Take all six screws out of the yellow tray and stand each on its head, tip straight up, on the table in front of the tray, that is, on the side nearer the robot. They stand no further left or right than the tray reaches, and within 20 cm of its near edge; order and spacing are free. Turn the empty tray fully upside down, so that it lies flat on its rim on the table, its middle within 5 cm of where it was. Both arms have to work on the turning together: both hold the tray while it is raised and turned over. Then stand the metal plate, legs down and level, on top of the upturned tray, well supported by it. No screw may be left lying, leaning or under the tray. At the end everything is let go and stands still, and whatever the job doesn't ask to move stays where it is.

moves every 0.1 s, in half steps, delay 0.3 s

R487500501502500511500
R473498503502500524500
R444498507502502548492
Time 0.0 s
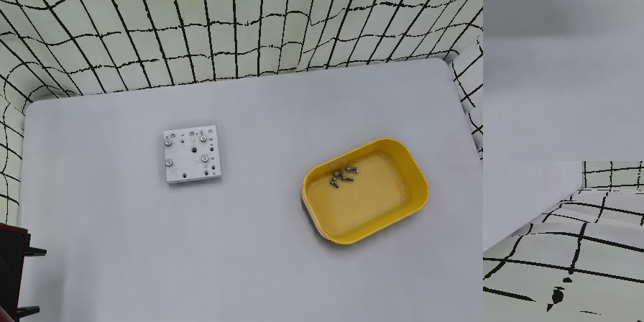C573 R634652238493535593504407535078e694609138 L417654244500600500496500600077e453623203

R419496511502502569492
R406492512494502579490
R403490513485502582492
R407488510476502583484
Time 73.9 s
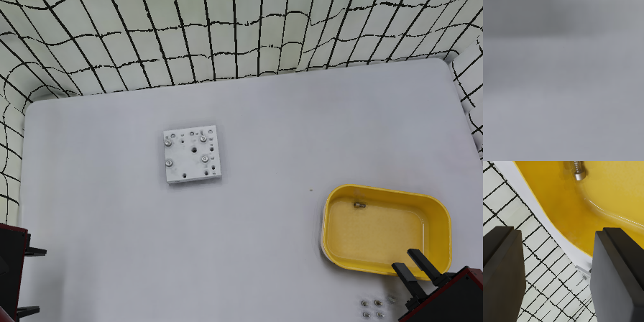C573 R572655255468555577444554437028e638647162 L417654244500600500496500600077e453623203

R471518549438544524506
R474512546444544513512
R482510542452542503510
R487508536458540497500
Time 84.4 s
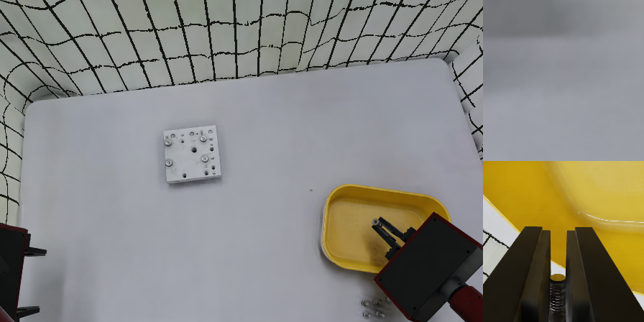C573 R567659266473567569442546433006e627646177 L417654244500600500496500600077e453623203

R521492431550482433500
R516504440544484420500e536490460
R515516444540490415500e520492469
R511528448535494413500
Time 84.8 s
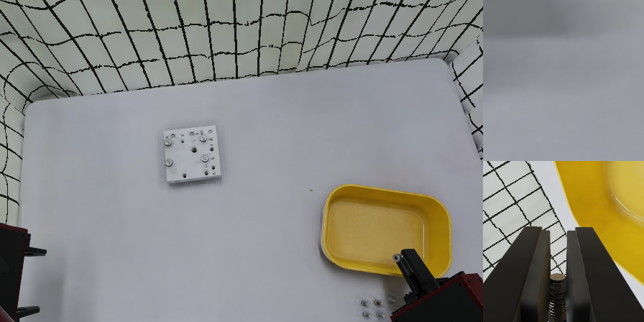C573 R572651253478537590468585457006e641647158 L417654244500600500496500600077e453623203

R508534456529496410500
R506540460523500408506
R505544463521502408500
R502546467516504410500
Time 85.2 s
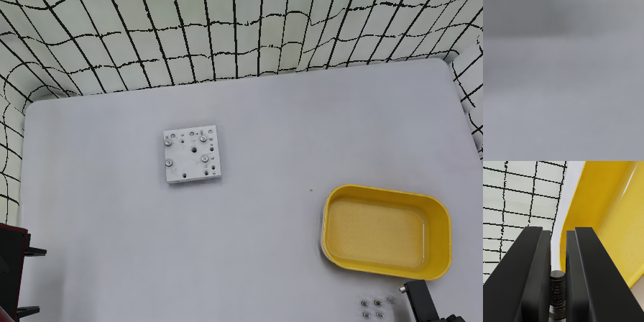C573 R576655241492518598540591487006e645646153 L417654244500600500496500600077e453623203

R501550468514506409500
R498548471512508415500
R497546473510508421500
R496532482508506445500
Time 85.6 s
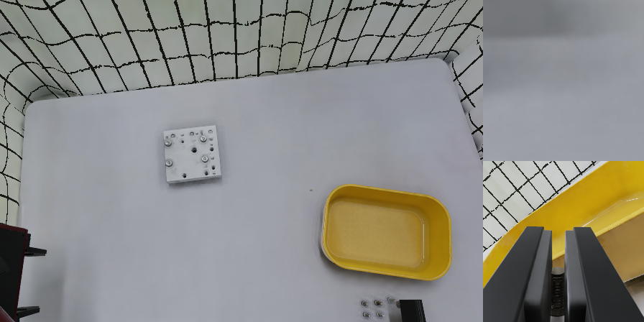C573 R577664234503507600586551494005e640647152 L417654244500600500496500600077e453623203

R495520490504504465500
R498508495502502484500
hold
hold
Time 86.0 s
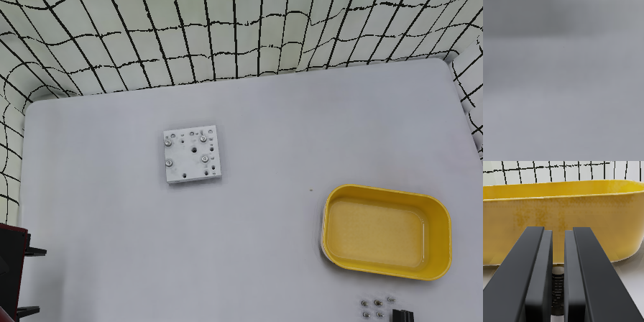C573 R577672229510497599599504490005e631647152 L417654244500600500496500600077e453623203

hold
R499508502496498500500
R499516502493498502500
R502518501
R500516500
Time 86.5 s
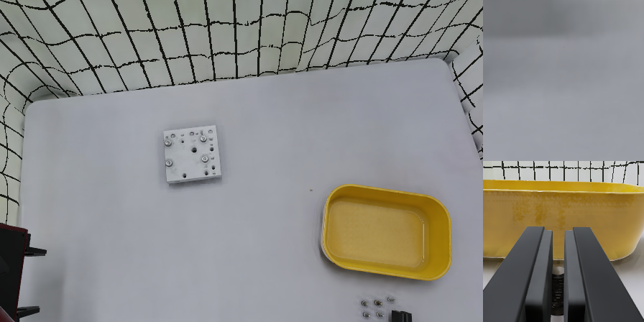C573 R577673229510497599600500490005e630647152 L417654244500600500496500600077e453623203

R500512500
R500508500
R500504500500500500514
R498500499500500500511
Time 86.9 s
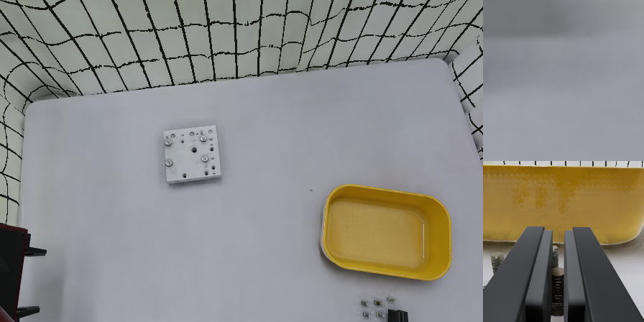C573 R577676229509500600600500491005e630647151 L417654244500600500496500600077e453623203

hold
hold
hold
hold
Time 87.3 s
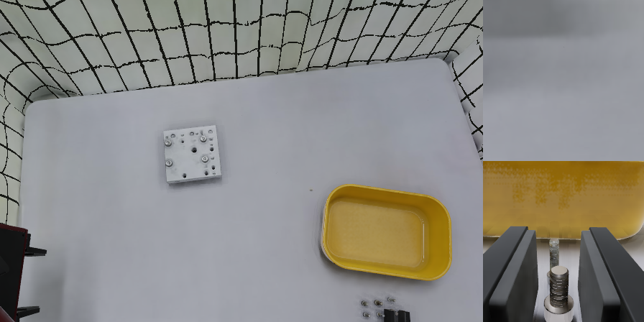C573 R577677229509500600600500491017e629647152 L417654244500600500496500600077e453623204

R500494500 L514494509498498493500
R501486498 L530490517496496488500
R501466498498502506500 L561476537495494475492
R503448499498502512500 L587466553492490463492
R507450505492500540500 L600458565491486454491
R510458512487500563500 L605456569489486449493
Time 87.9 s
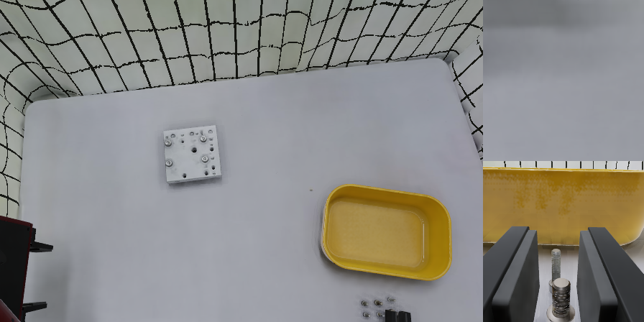C573 R577674229509500600600501491016e630647151 L422653247508600498493503600075e453619206

R516466519483504579500 L607454569490484445490
R517474523482506589500 L605456567492482442492
R517474528481510591500 L606456565491482437490
R517474530479512590500 L606456565490480434492
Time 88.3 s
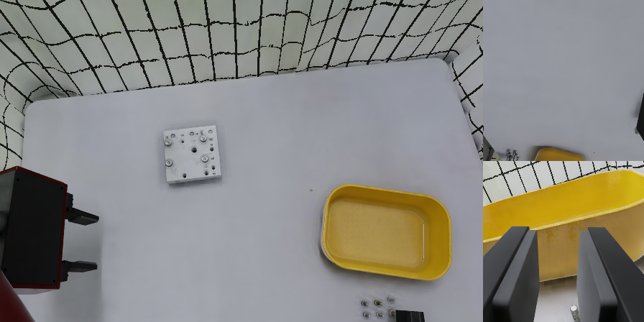C573 R578665231508511599593535489016e637646149 L444645260543590493486515598063e453604215

R517476534479514590500 L605454562488480434490e462492511
R520476539477518590500 L604454560488480434492e464506506
R523478547474520588505 L601460556485478437490
R523478553474522588505 L606456554485478437492
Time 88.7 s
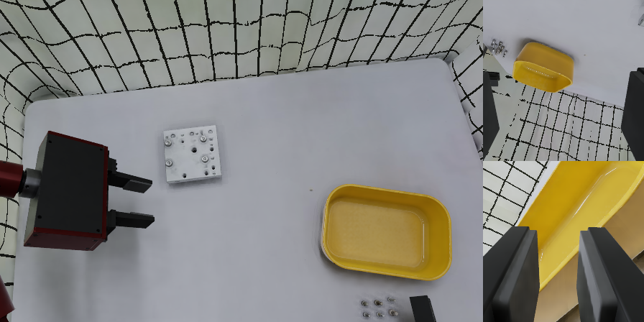C573 R581660237501529596548584474016e642646147 L468636275581559497482530594049e448595220

R526480561471526585500e468506499 L601456550487480444488
R528484568466526581500e448510513 L595460544486480452490
R528488568460530575510 L566470529489486466500e508516495
R528488568456530567510 L543482516493492478500
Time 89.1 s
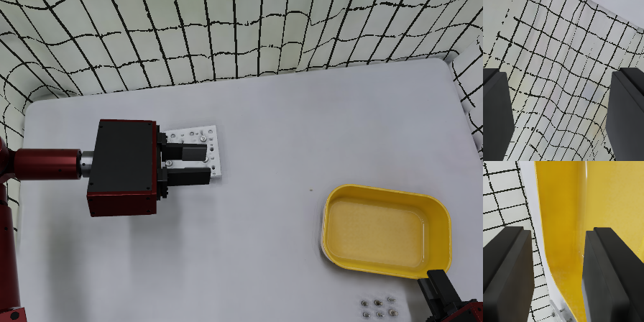C573 R585656247490546588482586453020e642646148 L491626288598515509485546587035e443596221

R525490560454530555500 L521496506496496492500
R525494552451530546500 L504500500
R519498541450532537500e427484627
R520500533447532527500e434470625
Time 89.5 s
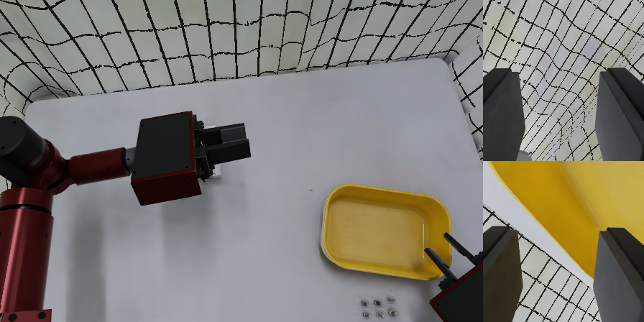C573 R592656261478568570430539440030e628648162 L504620293598494518488555583029e444598220

R516502521442532523500
R519502513438536518500
R518506504437538509500 Le497514497
R517506500438536505500 Le500516496
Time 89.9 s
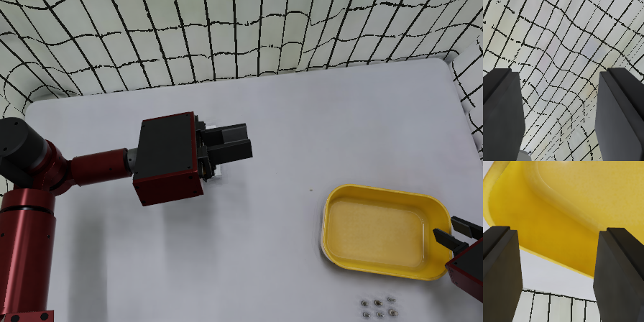C573 R597659266475585546413502450030e617644184 L504621293598494518488555582029e445598220

R514506497442534502500 L503504499
R513506494445532499500
R514506492451528495500
R514506490453526493500
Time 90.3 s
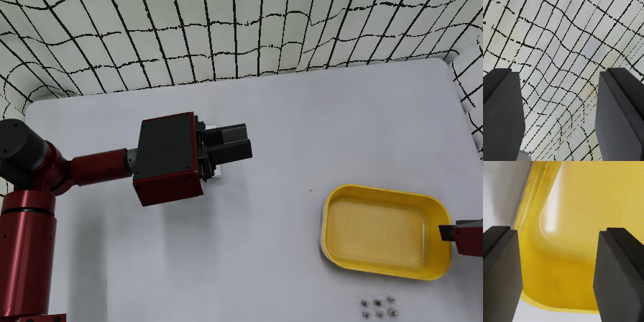C573 R601661265477597507404479482030e613633206 L504621293598494518488555582029e445599219

R509504493468520495500
R505502498480512497500
R503502499490506498500 Le497512497
Le497512497
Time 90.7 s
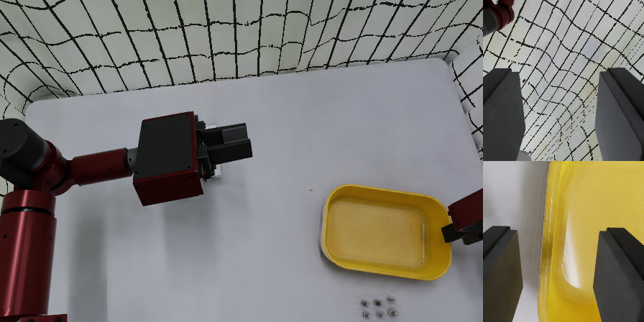C573 R603663262479595477402481510030e614624218 L504621293598494518488555583029e445599219

L501504498
hold
hold
hold
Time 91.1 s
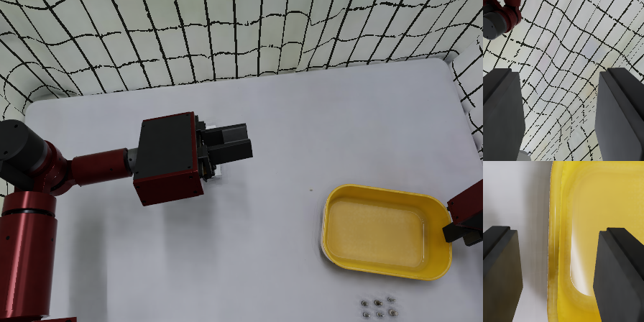C573 R603663262479594472403483515030e614621220 L504621293598494518488555582029e445601219

hold
hold
hold
hold
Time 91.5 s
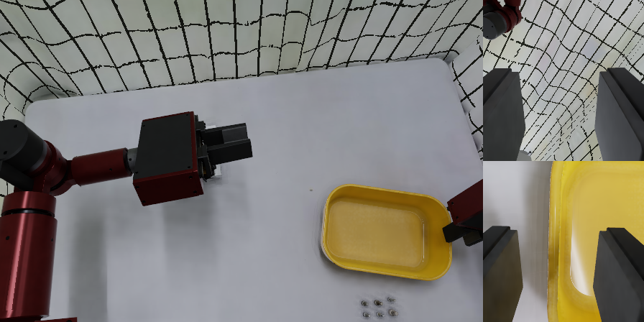C573 R603663262479594472403483515030e614621220 L504621293598494518488555583029e445601219

L501502503e496500500
L502510507499496497500e493498502
L503522514498490495500e494498500
L508526520497484490500e491498501
L511530521495482490500e489498500
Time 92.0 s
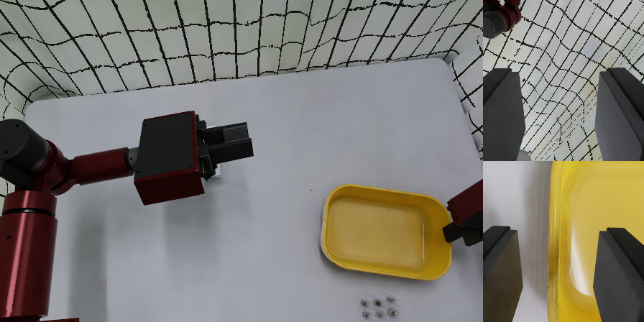C573 R603663262479594472403483515030e614621220 L504621294598494519488555582029e444601219

L520528522495480490500e486496503
L530526517497480490500e484496503
L539510516498482489500e482496504
L546498513499482491500e482496504
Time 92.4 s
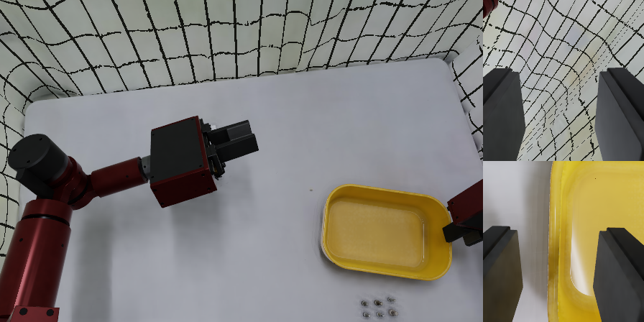C573 R603663262479594472403483515030e614621220 L507628298594488531481558579029e442600219

L556488504503484492500e481492506
L557464502505488493500e489492502
L561444501507488494500e486492503
L554422505512488492500e482492504
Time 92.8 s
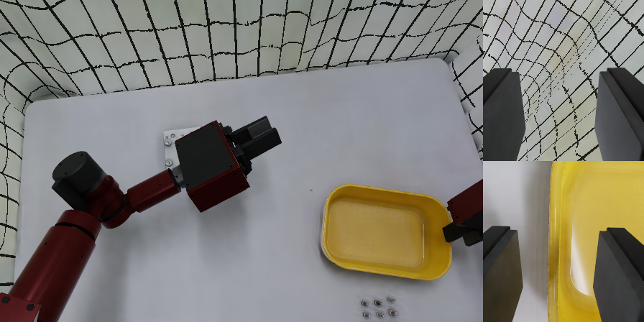C573 R603663262479594472403483515030e614621220 L516629302588482544474560576029e438599220

L546418502513492494500e489494502
L535420502510492495500e488492504
L528426500510494495500e489494502
L520442499510496497500e495496502
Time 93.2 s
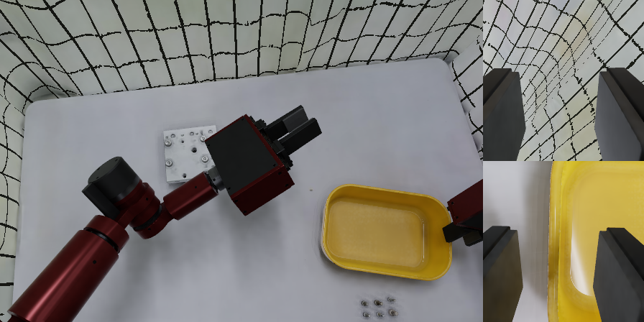C573 R603663262479594472403483515030e614621220 L529618302583476550470556577029e436597221

L509464499505498498500e496496500
L503486499e497498501
hold
hold
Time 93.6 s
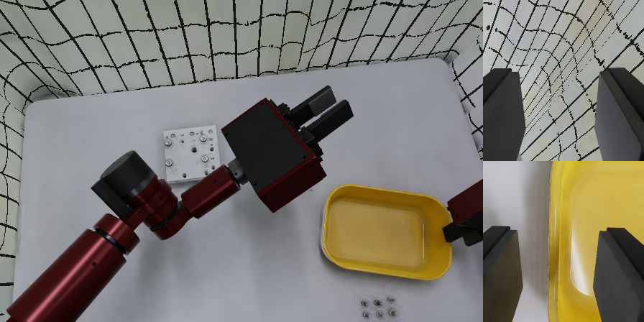C573 R603663262479594472403483515030e614621220 L534604302580471552468552579029e434596221

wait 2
L503508497504496508500
L505514493508492514500
L511534483511484528500
L518554475514478542500
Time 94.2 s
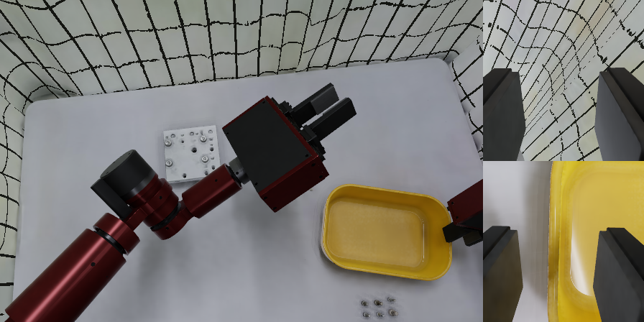C573 R603663262479594472403483515030e614621220 L535604301580472552466550580029e433597221

L520572469507480545500
L524586469500480547500
L527596467485484541500
L527602467471488532500
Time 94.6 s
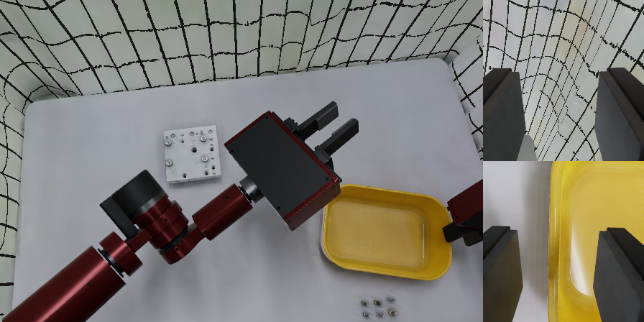C573 R603663262479594472403483515030e614621220 L538615297578490562443529577029e430605217

L523604462459486525500
L520606458449482524500
L512600445440474525500e599526445
L508590433436468528500e600492467
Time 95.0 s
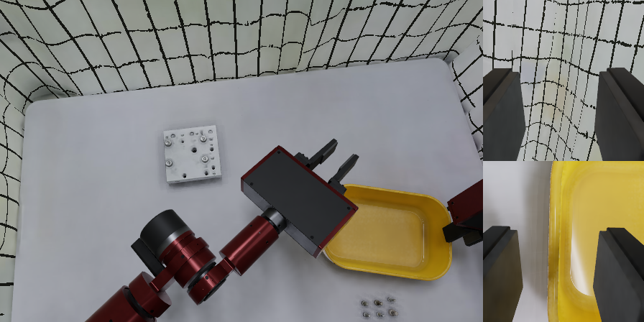C573 R603663262479594472403483515030e614621220 L543637290569524568428522565029e439622206

L499570423441464532500
L493558414442464536500
L499536434458474527500
L503514456474484518500
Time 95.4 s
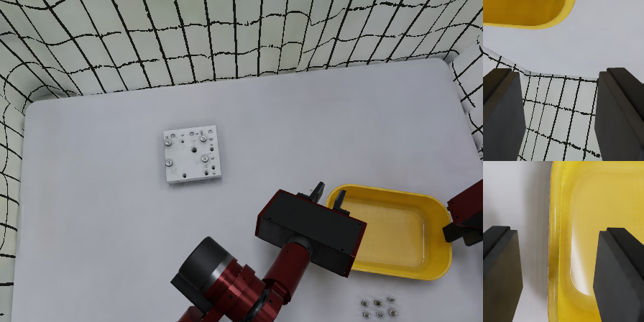C573 R603663262479594472403483515030e614621220 L542658277542568560409526533029e459625196

L499506478488492508500e517474513
L504498495e498492510
hold
hold
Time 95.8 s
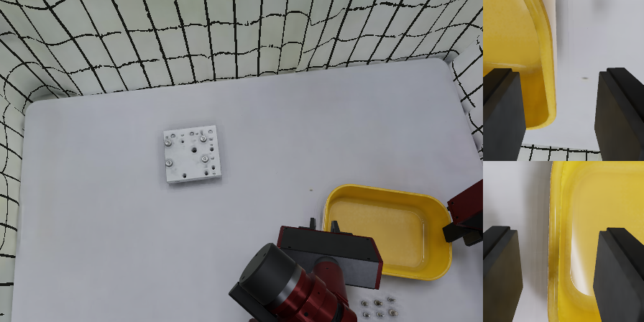C573 R603663262479594472403483515030e614621220 L542664266523585547403517515029e471618195

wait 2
R499508497500500500496 L503506503
R498516495 L504512506
R495532490500500500487 L509524510500502500486
R492544486500500500488 L512534515500502500486
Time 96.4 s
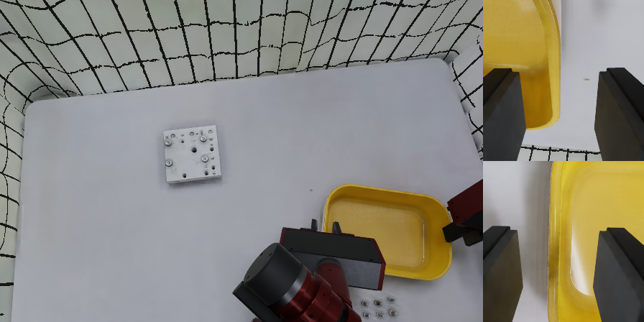C573 R603664262479594472403483515029e614622220 L542665267522585548403517515029e471617196

R492538486500500500495 L508526512499502502495
R495526492 L506516507e499482515
R498512495 L503506503e495490513
hold
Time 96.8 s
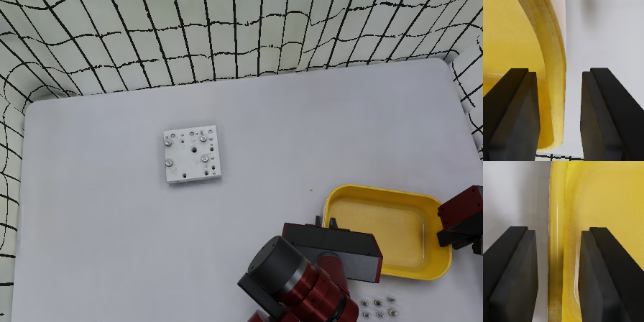C573 R602671260479594472403483516017e614625217 L544670269522585547403517516016e472615197

R500500500500500500484 L500500500500500500483
R500500500500500500484 L500500500498500499483
R500500500500500500495 L500500500500500500495
R500500500500500500495 L500500500500500500495
